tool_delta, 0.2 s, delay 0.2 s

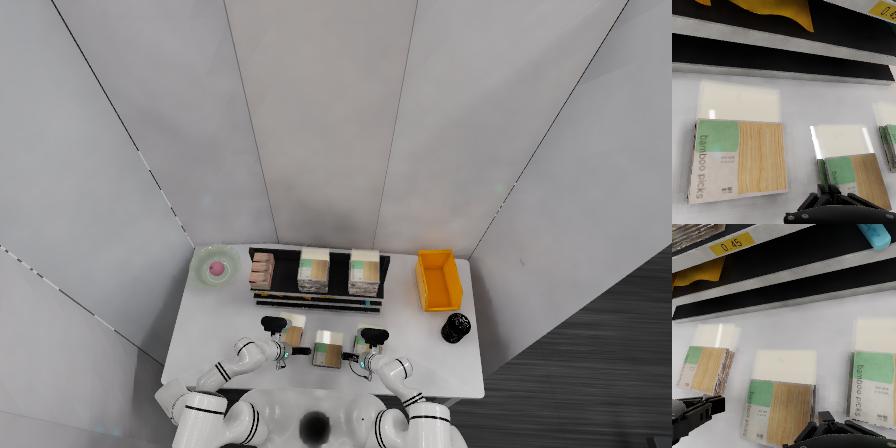R 58 1371 372, -38 86 35, 92 39 4, 0. L -87 1370 389, 45 85 26, 89 -39 -24, 0. Camera 1416, 1 83 56, 100 -1 0

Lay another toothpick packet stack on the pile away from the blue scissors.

R493505519500501501500 L493492519500500500500
